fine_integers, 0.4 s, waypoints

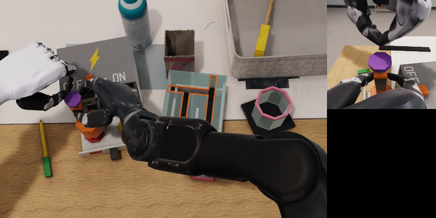R 493 218 163, -7 88 -47, 100 8 -1, 18, tips -16 95 167, -15 140 176, -33 104 137, -39 104 115, -53 104 115. L 493 216 235, -16 -44 -88, 68 -70 23, 4, tips 42 115 145, 40 151 143, 50 117 106, 63 116 91, 86 113 82. Camera 192 -1 876, 38 6 -92, 2 -100 -6
49255,21838,16291,-14881,-16006,-8854,1847,-1623,9546,16692,-1540,13993,17646,-3338,10434,13670,-3887,10403,11510,-5341,10407,11474,49267,21611,23501,25595,9605,-4425,358,4169,11489,14486,3982,15140,14264,5003,11673,10646,6274,11588,9137,8564,11350,8203

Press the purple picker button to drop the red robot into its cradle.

49190,22025,16142,-14732,-16023,-8909,0,-1638,9490,16708,-1545,14060,17662,-3338,10434,13670,-3887,10403,11510,-5341,10407,11474,49488,21258,23531,25557,9586,-4525,252,4169,11487,14486,3983,15142,14264,5008,11674,10655,6269,11590,9126,8564,11350,8203
